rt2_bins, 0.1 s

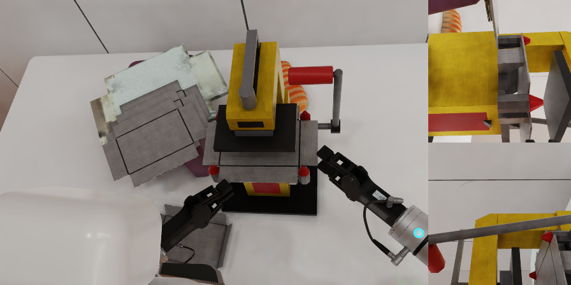R 327 -198 196, 66 75 2, 3 0 -100, 41. L 276 -34 187, 72 -69 -5, 1 -6 100, 17. Camera -1 -197 859, 46 24 -85, 12 -97 -21

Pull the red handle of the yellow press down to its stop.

0 131 129 149 129 120 121 74 130 132 135 149 133 118 186
